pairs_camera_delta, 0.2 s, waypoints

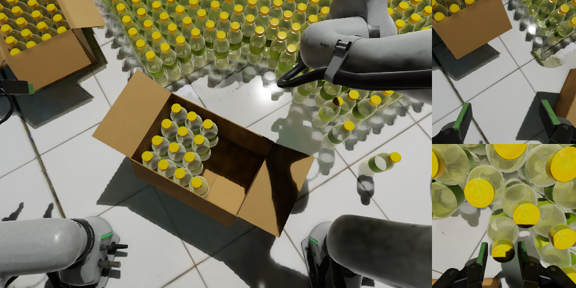R 301 -214 844, 2 31 95, 89 43 -16, 45. L -470 -125 630, 6 -17 98, 100 -3 -6, 90. Camera 925, -3 -28 -96

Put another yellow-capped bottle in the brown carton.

R: position x=+2 y=+0 z=+2 rotation rx=+0.9 ry=+0.9 rz=+0.5 grip=+1
